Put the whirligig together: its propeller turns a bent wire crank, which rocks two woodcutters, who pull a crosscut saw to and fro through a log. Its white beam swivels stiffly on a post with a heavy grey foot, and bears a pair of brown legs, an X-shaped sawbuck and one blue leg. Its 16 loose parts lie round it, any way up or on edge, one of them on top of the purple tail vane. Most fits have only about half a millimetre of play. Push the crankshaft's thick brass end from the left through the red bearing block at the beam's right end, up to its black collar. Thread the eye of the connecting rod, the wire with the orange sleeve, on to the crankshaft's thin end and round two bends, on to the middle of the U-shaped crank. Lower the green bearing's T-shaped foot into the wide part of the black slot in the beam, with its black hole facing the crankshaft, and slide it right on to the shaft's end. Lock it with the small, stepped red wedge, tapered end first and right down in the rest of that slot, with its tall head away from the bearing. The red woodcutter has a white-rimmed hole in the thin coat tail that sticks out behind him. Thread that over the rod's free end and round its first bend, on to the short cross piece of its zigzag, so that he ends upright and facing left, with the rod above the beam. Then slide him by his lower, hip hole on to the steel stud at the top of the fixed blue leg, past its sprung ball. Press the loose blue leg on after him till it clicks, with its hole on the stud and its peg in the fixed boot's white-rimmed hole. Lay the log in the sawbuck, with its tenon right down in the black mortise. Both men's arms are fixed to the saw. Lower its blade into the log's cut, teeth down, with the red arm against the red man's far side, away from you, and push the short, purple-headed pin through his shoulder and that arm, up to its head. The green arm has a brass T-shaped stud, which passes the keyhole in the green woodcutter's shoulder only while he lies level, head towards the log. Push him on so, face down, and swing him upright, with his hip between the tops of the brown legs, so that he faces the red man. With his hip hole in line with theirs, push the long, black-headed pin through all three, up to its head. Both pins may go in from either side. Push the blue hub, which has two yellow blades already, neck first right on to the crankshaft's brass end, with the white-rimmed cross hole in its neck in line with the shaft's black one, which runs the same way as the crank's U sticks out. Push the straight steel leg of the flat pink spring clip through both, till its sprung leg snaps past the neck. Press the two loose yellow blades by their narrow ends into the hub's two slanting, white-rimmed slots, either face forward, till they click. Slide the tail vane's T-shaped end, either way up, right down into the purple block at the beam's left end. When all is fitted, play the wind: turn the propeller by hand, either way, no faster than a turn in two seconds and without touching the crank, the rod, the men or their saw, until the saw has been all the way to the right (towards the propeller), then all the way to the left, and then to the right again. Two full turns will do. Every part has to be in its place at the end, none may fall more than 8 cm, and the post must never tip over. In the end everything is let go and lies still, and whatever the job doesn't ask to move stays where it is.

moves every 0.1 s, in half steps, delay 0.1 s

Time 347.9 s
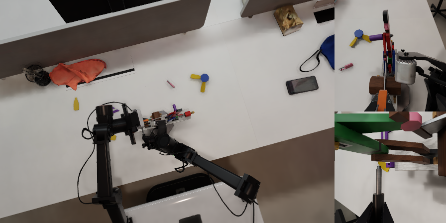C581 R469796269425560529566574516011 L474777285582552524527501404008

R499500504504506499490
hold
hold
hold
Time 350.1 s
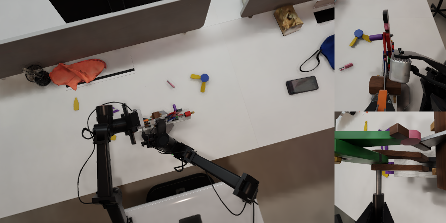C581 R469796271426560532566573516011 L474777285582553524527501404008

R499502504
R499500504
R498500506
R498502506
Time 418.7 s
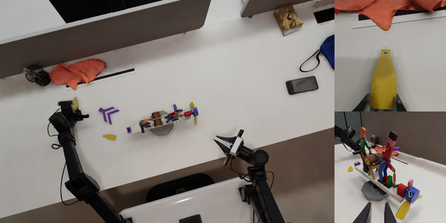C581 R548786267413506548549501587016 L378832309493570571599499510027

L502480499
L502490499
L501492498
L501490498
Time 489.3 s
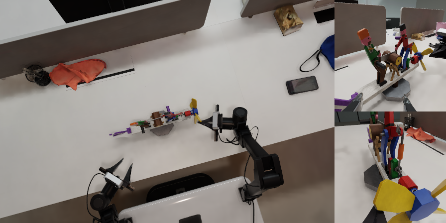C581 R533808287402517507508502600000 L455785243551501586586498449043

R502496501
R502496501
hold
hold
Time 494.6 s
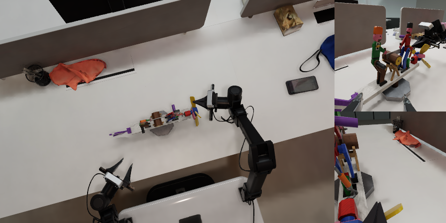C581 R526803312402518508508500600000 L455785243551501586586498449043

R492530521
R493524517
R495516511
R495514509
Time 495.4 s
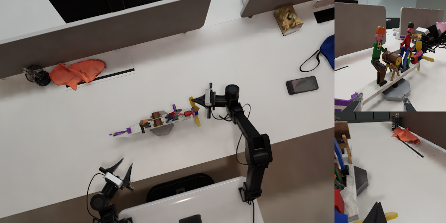C581 R526811314402518508508500600000 L455785243551501586586498449043

R496510507
R496504505
R496502505
R498502506
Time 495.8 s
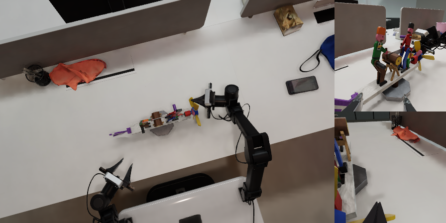C581 R526812315402518508508500600000 L455785243551501586586498449043

R497502503
R499502504
R497502503
hold
hold
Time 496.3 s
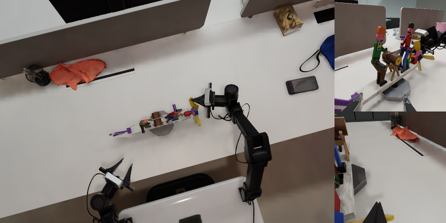C581 R525812315402518508509500600000 L455785243551501586586498449043

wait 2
R510494501
R520488504
R538490507
R553488511
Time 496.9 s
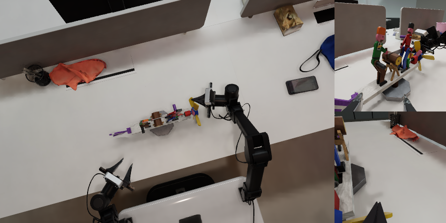C581 R528812316402519509510501600000 L455785243551501586586498449043

R555488505501496502514
R549488495499496502507
R553470482499498502512
R562448472501502504507
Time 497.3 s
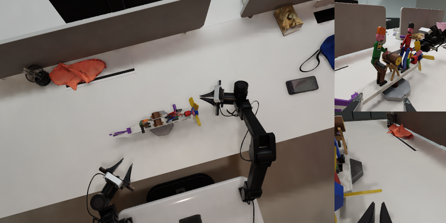C581 R538811318402519510511502599009 L455785243551501586586498449043

R562410449502508507517
R559394432502514507512
R550386412502516509519
R546394403502518509514
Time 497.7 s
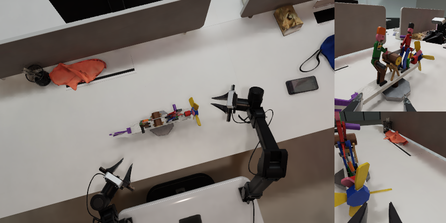C581 R550792307403516520520499598030 L455785243551501586586498449043

R543414392499518510522
R540428382499520510516
R533452376499520510516
R527468377501520511509
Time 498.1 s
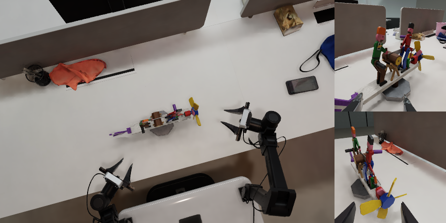C581 R558778285406510534534499594054 L455785243551501586586498449043

R520494387499520510505
R513508396501520511500
R509518424500516508500
R506518450500512506500
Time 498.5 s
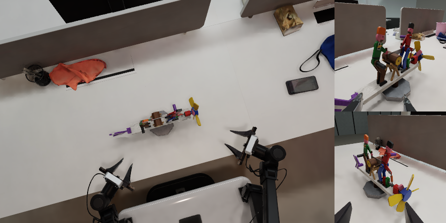C581 R560778264411504545545498590059 L455785243551501586586498449043

R504512478497506503500
R504508495
R502504501
hold
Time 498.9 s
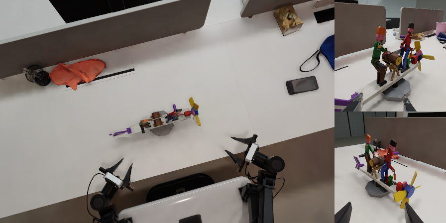C581 R561779261412503547547500588059 L455785243551501586586498449043

hold
hold
hold
hold
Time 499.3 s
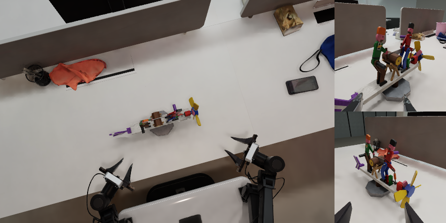C581 R561779261412503547547500588059 L455785243551501586586498449043

hold
hold
hold
hold
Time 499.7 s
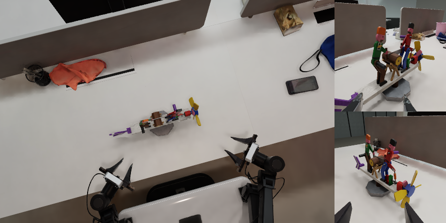C581 R561779261412503547547501588059 L455785243551501586586498449043

hold
hold
hold
hold
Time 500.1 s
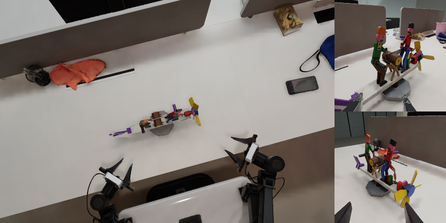C581 R561780261412503547547501588059 L455785243551501586586498449043

hold
hold
hold
hold
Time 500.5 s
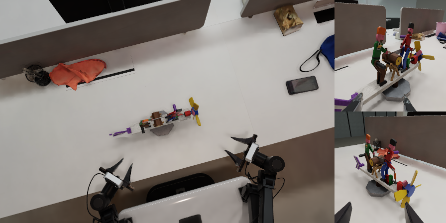C581 R561780261412503547547501588059 L455785243551501586586498449043

done
